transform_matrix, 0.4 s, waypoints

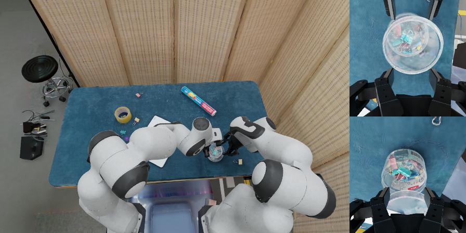R 363 -286 117, -4 49 -87, -99 -13 -3, 55. L 345 -178 142, 4 -19 -98, -99 -15 -2, 55. Camera -94 -7 1252, 50 1 -87, 3 -100 1
right matrix: 0.131 -0.990 -0.043 0.363 -0.863 -0.135 0.487 -0.286 -0.488 -0.027 -0.872 0.117; gripper: 0.055
left matrix: 0.145 -0.988 0.045 0.345 -0.970 -0.151 -0.191 -0.178 0.196 -0.015 -0.981 0.142; gripper: 0.055

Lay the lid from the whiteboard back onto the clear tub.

right matrix: 0.128 -0.989 -0.077 0.373 -0.869 -0.149 0.473 -0.306 -0.479 0.006 -0.878 0.108
left matrix: 0.152 -0.988 0.030 0.359 -0.968 -0.155 -0.195 -0.215 0.197 0.001 -0.980 0.124
